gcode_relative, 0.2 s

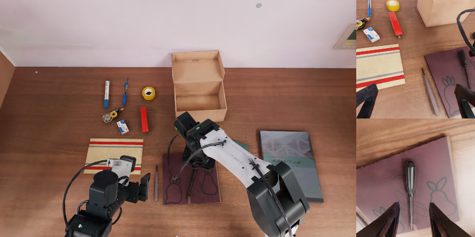R 299 -31 70, 0 -1 -100, -26 -96 1, 37. L 239 173 144, 72 -26 -64, -24 -96 13, 93. Camera 28 17 921, 46 3 -89, 2 -100 -2

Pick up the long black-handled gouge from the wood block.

T1 G91 G1 X-2.5 Y-0.9 Z-2.5 A-1.3 B-0.5 C0.3 S36.2
